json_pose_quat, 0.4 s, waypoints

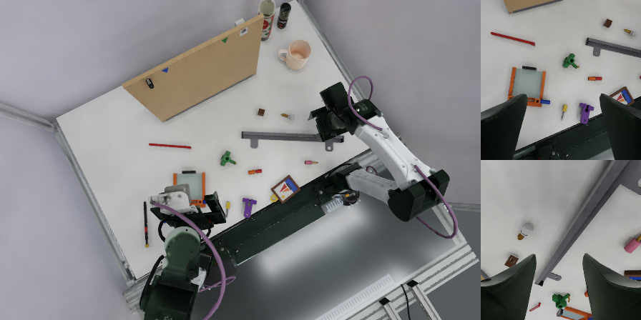R 231 -297 100, 16 -13 -98, -98 13 -18, 55. L 201 154 345, 74 -38 -55, -35 -92 15, 86. Camera 166 55 958, 10 -6 -99, -49 -87 1
{"right": {"position": [0.231, -0.297, 0.100], "rotation": [0.018, -0.652, 0.751, -0.102], "gripper": 0.055}, "left": {"position": [0.201, 0.154, 0.345], "rotation": [0.151, 0.872, -0.125, 0.448], "gripper": 0.086}}

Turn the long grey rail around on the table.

{"right": {"position": [0.200, -0.316, 0.039], "rotation": [0.003, -0.492, 0.871, -0.002], "gripper": 0.054}}
